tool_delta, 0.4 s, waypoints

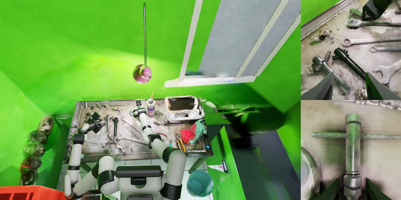R -86 1324 748, -8 89 45, 98 -1 19, 31. L -344 1142 575, 56 58 59, 72 1 -69, 39. Camera 1337, 0 83 56, 100 0 0

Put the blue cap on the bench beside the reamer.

R508497487501501500501 L500500500500500500501
